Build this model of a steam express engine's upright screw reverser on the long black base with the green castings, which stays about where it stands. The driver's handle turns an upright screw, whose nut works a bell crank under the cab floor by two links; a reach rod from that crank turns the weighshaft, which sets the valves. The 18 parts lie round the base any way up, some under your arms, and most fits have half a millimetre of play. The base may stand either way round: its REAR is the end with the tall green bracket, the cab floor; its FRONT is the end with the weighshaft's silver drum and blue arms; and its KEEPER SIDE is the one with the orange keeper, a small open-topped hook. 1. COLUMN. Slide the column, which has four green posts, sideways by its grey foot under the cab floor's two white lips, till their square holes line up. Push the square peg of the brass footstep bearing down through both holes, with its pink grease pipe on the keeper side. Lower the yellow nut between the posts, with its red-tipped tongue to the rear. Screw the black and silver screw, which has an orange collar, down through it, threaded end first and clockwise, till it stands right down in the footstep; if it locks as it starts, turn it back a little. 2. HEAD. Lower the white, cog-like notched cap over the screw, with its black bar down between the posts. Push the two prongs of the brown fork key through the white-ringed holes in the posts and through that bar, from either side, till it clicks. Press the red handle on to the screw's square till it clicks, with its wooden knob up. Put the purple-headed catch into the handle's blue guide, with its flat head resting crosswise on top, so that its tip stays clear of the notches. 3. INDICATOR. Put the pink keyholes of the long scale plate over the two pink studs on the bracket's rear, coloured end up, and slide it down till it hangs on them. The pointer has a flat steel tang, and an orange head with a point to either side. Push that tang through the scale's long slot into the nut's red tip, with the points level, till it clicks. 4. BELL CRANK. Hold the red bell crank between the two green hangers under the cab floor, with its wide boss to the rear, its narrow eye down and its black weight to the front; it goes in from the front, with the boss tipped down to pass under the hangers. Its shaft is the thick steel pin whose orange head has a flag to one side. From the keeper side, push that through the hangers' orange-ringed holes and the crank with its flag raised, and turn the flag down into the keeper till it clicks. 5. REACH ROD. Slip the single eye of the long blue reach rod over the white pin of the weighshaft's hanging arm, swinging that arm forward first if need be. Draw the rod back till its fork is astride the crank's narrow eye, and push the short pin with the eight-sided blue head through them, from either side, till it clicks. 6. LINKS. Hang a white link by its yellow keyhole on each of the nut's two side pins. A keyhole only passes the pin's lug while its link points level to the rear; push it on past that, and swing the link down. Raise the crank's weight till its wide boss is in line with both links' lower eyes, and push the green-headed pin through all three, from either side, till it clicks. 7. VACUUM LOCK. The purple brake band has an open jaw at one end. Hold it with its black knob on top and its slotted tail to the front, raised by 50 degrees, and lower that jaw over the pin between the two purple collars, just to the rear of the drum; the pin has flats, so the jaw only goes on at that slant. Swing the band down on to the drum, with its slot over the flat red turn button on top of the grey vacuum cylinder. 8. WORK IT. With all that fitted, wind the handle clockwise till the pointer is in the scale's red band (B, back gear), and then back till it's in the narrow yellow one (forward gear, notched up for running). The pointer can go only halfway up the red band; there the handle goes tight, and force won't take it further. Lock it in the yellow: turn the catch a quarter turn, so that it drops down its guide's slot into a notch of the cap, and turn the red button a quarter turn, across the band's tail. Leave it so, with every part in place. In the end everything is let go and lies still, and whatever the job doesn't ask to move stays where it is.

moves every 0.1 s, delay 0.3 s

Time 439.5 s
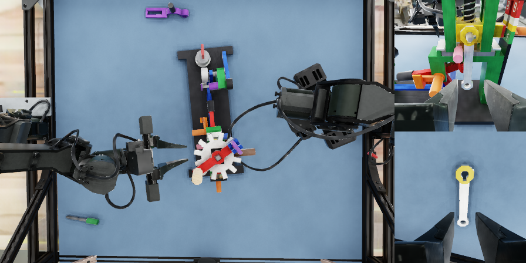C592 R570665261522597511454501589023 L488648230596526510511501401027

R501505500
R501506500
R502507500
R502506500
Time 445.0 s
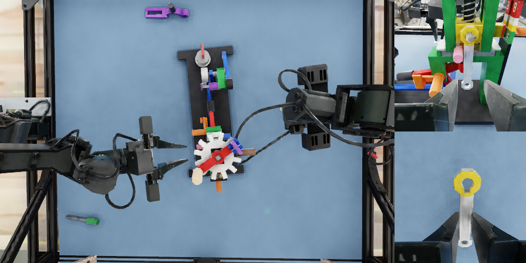C592 R557666260486598513485485598011 L488648230596526510511501401027

R473479493489515527490
R478479494489512524490
R483481494490509520490
R489485495491506515490
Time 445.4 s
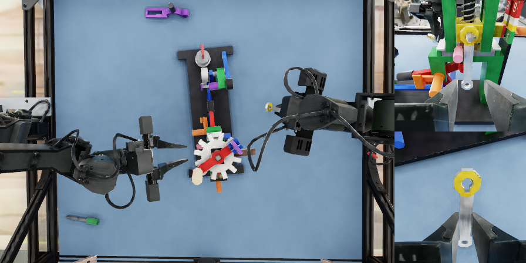C592 R542659257446584512521499598011 L488648230596526510511501401027

R494491497494504509490
R498497498498501503490
hold
hold
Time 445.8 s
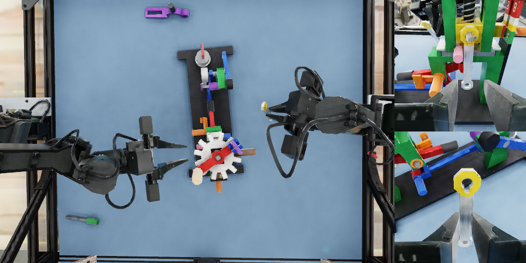C592 R535653255429569509530518594011 L488648230596526510511501401027

hold
hold
R499499500499501501490
R495499498497502502490
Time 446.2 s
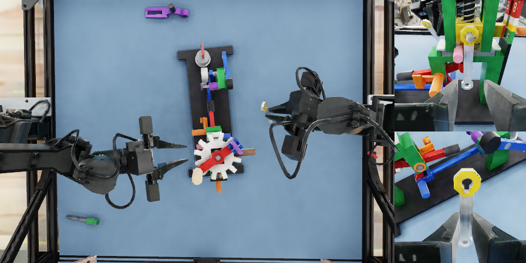C592 R535652254428568509530520593011 L488648230596526510511501401027

R491499495494502504490
R487499491491503507490
R484497490488504509490
R481497487485504510490
R480495486483505512490
R480495483481504513490
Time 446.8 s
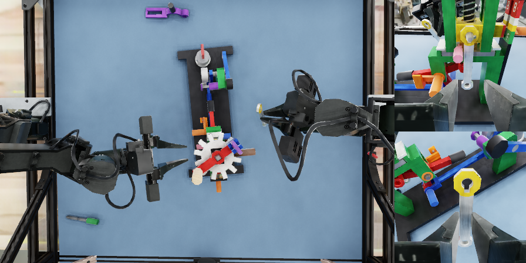C592 R531652252423564506532530590011 L488648230596526510511501401027

R481494482478503512490
R482492481477503512490
R484492479476502512490
R487491478475501511490
